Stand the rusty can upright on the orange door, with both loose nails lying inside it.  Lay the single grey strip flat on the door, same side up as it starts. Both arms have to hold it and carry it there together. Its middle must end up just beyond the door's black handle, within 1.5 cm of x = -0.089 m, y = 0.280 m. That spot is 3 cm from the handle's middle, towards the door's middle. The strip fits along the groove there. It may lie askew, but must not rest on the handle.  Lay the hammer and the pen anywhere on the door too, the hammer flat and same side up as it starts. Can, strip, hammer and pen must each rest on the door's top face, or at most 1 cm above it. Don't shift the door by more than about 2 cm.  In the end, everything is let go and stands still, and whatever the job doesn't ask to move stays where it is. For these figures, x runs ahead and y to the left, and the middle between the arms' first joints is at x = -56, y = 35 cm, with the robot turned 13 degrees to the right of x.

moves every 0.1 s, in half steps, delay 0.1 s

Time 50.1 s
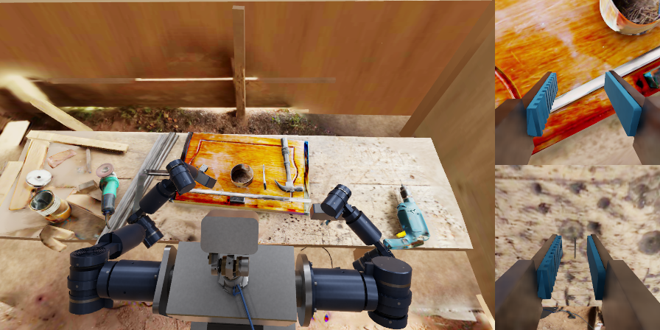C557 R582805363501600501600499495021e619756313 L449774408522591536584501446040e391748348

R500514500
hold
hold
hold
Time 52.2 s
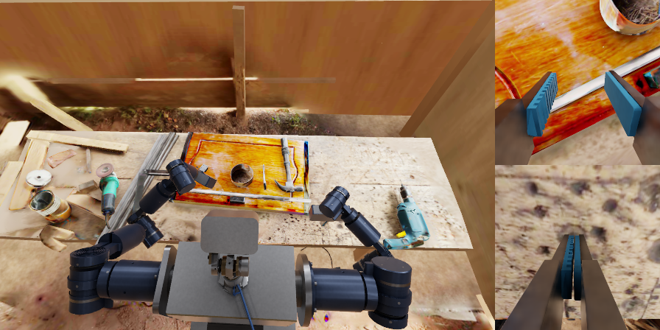C557 R582807363501600501600499496002e619757312 L449774408522591536584501446040e391748348

hold
R500484500
R500466500
R500450500
R500440500
R500464502
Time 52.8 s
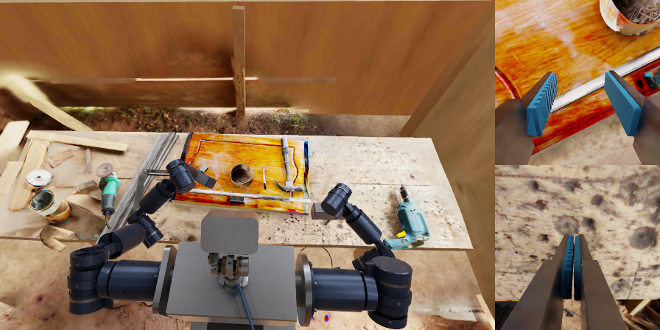C557 R583798363502600500600498496002e619755315 L449774408522591536584501446040e391748348

R500492502e508492504
Re510494499
hold
hold
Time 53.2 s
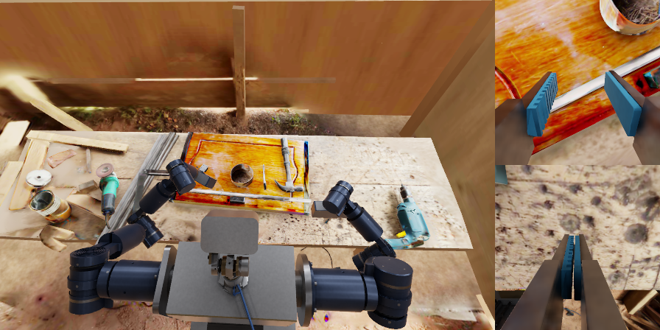C557 R583797363502600500600498497002e619754317 L449774408522591536584501446040e391748348

hold
R483482511506498500499
R465466522510494499499
R440456538516490501499
R425450550520490501499e469470552
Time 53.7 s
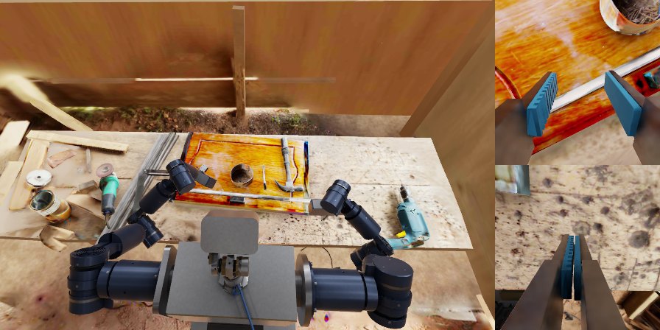C557 R578792366502600505600498499002e616752321 L449774408522591536584501446040e391748348

R409460557520488501499e461468552
R401470562522486501499
R393482562522486503499
R396488564522486503499
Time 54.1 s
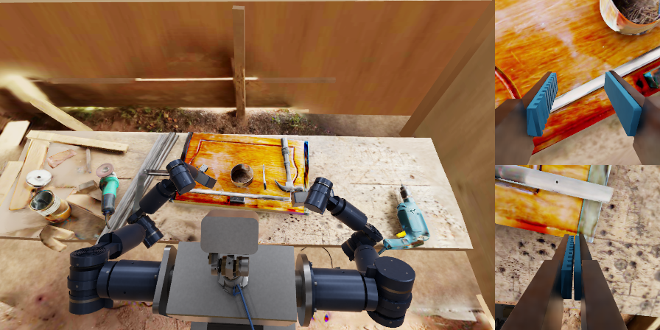C557 R558785379500598521600498508002e606747331 L449774408522591536584501446040e391748348

R394490564522486503499
R396490564522486503499
R393492562522486505499
R391490562522486507499
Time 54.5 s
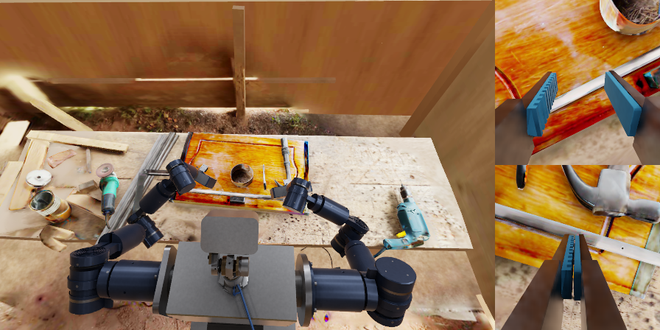C557 R535783393494593537598499518002e594743336 L449774408522591536584501446040e391748348

R393490562520486505499
R391490562520486505499e430492502
R393488562522486507499e432496498
R391490560523486509499
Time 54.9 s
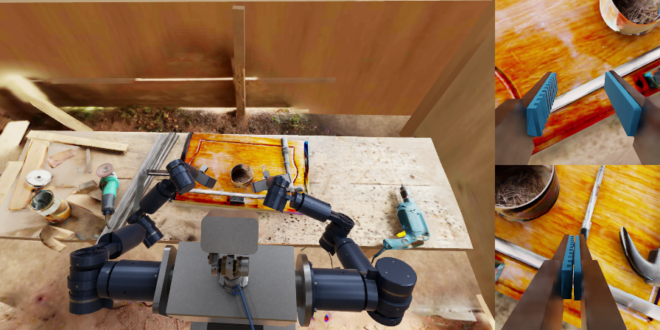C557 R509780409484583553596499529002e579740338 L449774408522591536584501446040e391748348

R393500562518488507499
R399512562516490505499
R429538548510494503499
R454558533
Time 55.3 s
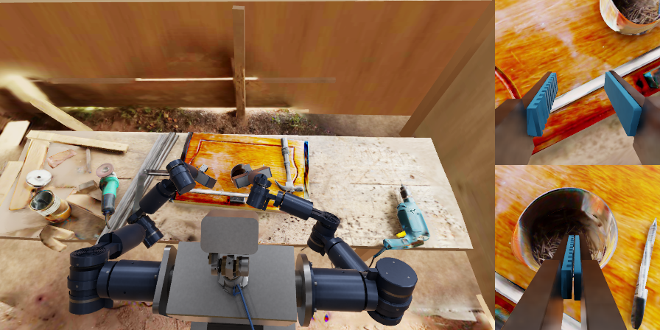C557 R488784421477576561593500536002e566737338 L449774408522591536584501446040e391748348

R477552519
R495540510
R496520504
hold
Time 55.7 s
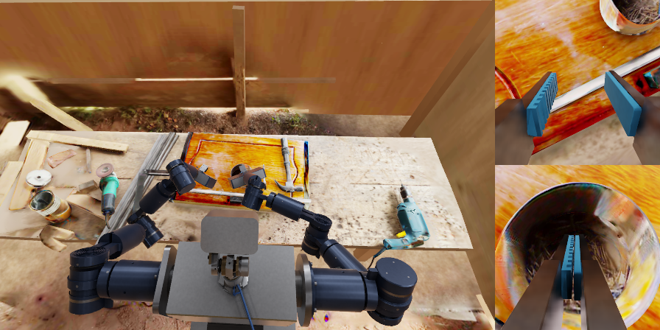C557 R487792425478576562593499535002e560736336 L449774408522591536584501446040e391748348

hold
hold
hold
R500500498500500500521
R500500498500500500521
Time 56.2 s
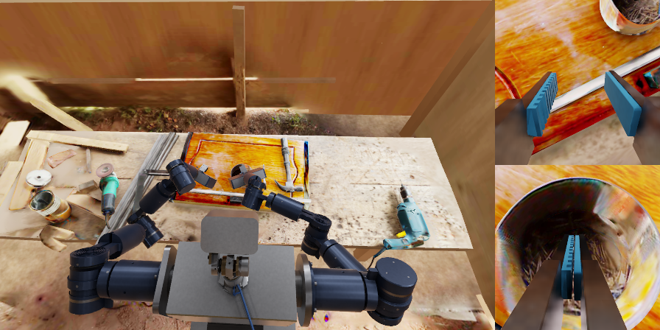C557 R487792425477576561593499536011e560736336 L449774408522591536584501446040e391748348

R500500500500500500510
hold
hold
hold
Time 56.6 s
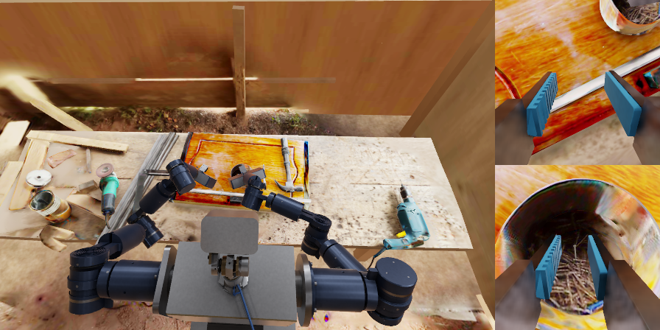C557 R486792425477576561593499536022e561736336 L449774408522591536584501446040e391748348

R506476494
R509452487
R539448480
R573452476
R605478480490508495500
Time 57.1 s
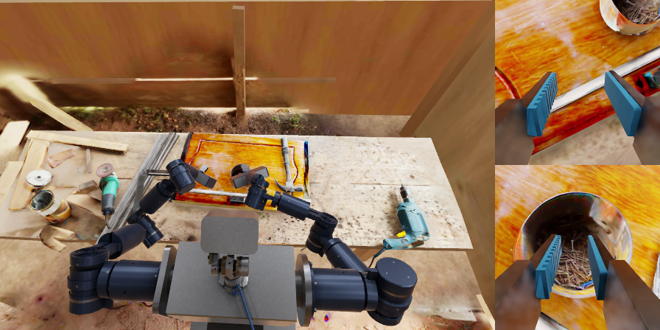C557 R491783421476576561593499537022e568737338 L449774408522591536584501446040e391748348

R623502479479516491500
R625506479478518493500
R623506479480516495500e548518495
R623508479478516495500e546518491
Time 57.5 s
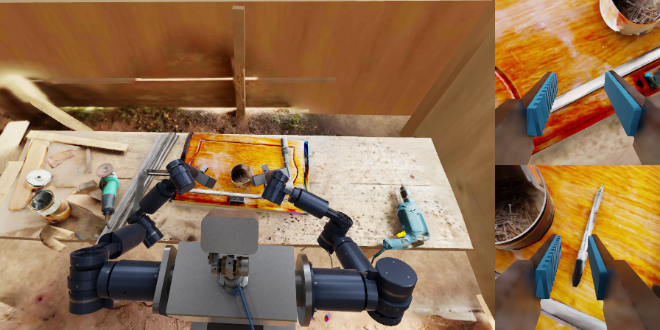C557 R520782416488585551597499525022e583740339 L449774408522591536584501446040e391748348

R621510477478516495500
R625508479478516495500
R623506477478516495500
R623506477478518497500
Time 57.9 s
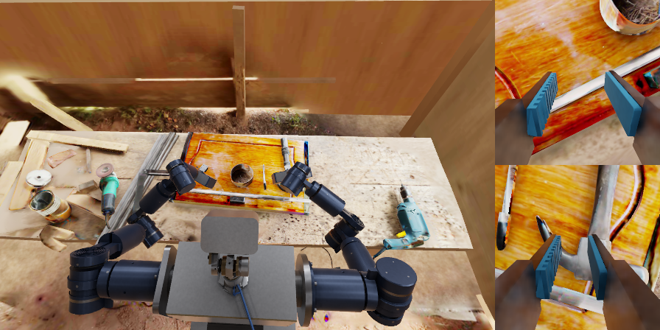C557 R544785411496593537599499515022e593741338 L449774408522591536584501446040e391748348

R623506477478518497500
R623506477478516497500e544498493
R623506479478516499500e542496494
R619506477478516501500
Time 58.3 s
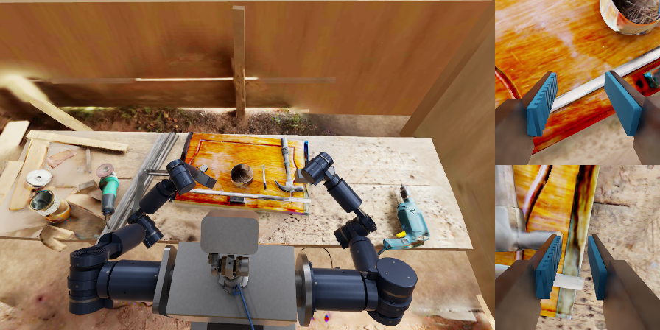C557 R574786406501598519600498501022e605739337 L449774408522591536584501446040e391748348

R621506477478516501500
R623510479478518501500
R619514477478518501500
R589538483488510501500
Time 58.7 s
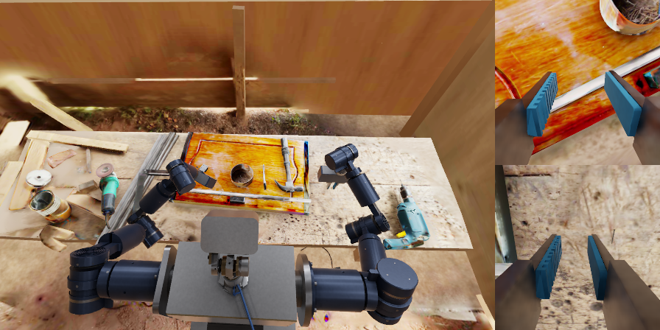C557 R597788401502600504600498491022e613736337 L449774408522591536584501446040e391748348

R560558491
R530556494
R508548498
R502526498
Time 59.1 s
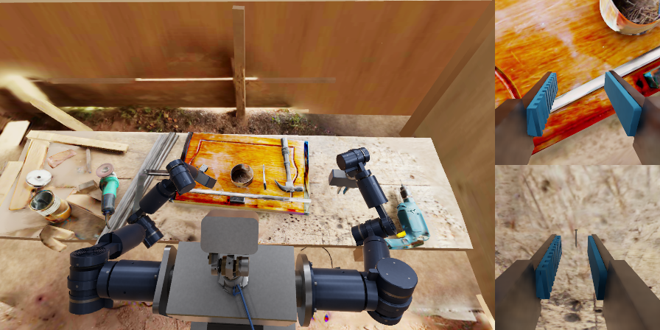C557 R608798400501600501599499488022e618737334 L449774408522591536584501446040e391748348

R500506498
hold
hold
R500516502
R498532504498498500500
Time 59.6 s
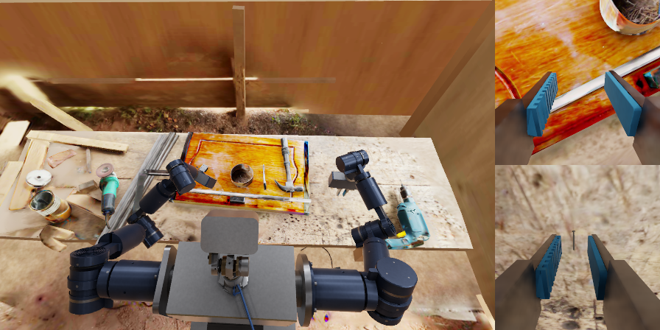C557 R608801399501600501599499487022e618739333 L449774408522591536584501446040e391748348

R498532502
R498524500
R500512500
Re508496498
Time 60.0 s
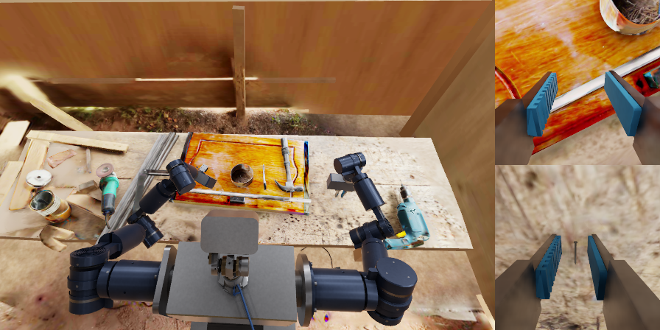C557 R608807400501600500599499488022e617739333 L449774408522591536584501446040e391748348

hold
hold
hold
hold
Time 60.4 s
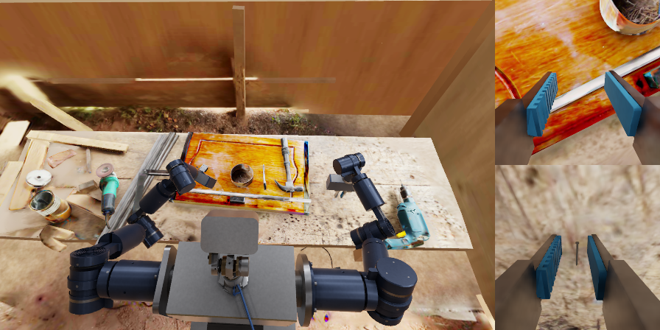C557 R608807400502600500599498490022e617739333 L449774408522591536584501446040e391748348

R500500500500500500478
R500500500500500500478
hold
hold
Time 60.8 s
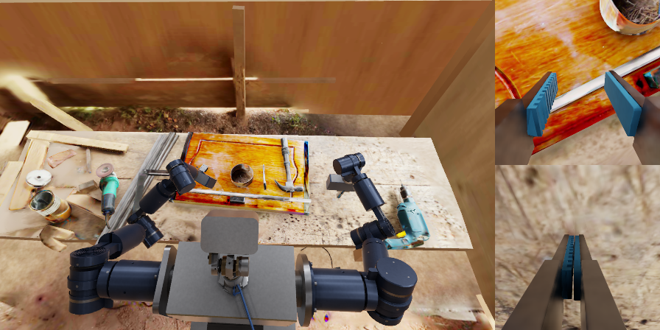C557 R608807400502600500599498490001e617739333 L449774408522591536584501446040e391748348

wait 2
R500482500
R500466500
R500450502
R500440500
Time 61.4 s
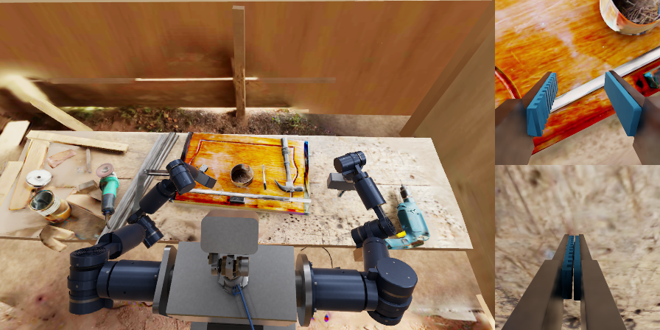C557 R608801399502600499599498490001e618737334 L449774408522591536584501446040e391748348

R500464500
R500492500
hold
hold
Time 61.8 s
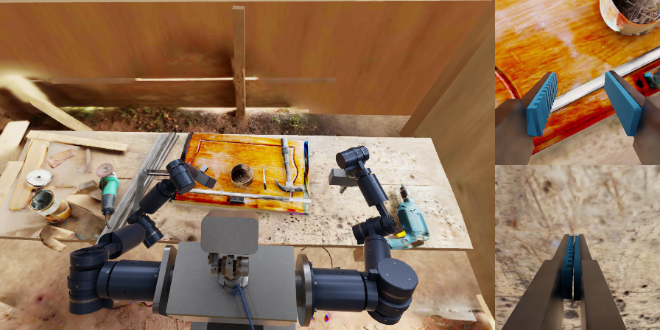C557 R608796400502600500599498490001e618735335 L449774408522591536584501446040e391748348

R480486505506498500499
R459470510510494499499
R435460514512490499499
R417456519516488499499
R401464520520486499499
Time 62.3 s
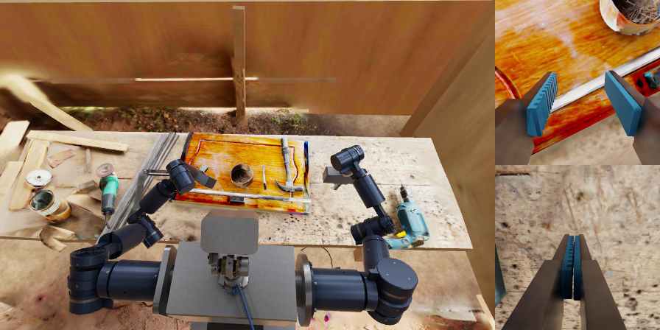C557 R597789402502600508600499494001e616736335 L449774408522591536584501446040e391748348

R389472522520484499499
R385484523520484501499
R385492523520486501499
R385494521520486501499
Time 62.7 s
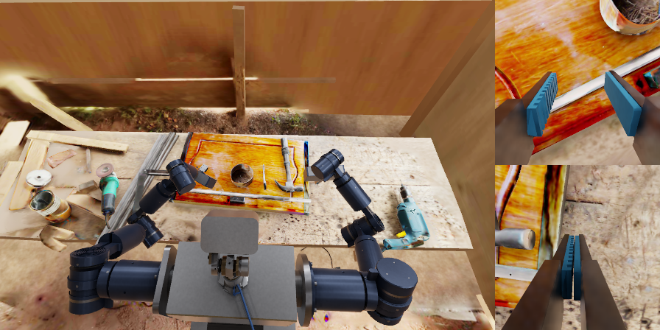C557 R571784408500597525600498506001e606739337 L449774408522591536584501446040e391748348

R383492521520484503499
R383492523520484503499
R383492523520486503499e434512500
R383492521520486503499e432512496
